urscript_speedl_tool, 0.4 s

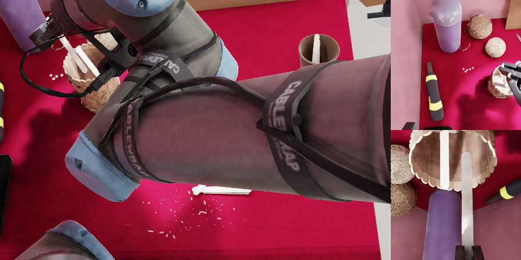R -254 507 496, -58 68 45, -61 0 -79, 9. L -349 291 388, 3 89 45, 100 -3 -2, 87. Camera 700, -7 86 51, 100 8 0

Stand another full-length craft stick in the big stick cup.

speedl(in_tool([0.120, 0.000, 0.058, 0.00, 0.00, 0.00]), a=5) # right
rq_move(255) # right
speedl(in_tool([0.000, 0.000, 0.000, 0.00, 0.00, 0.00]), a=5) # left
rq_move(0) # left
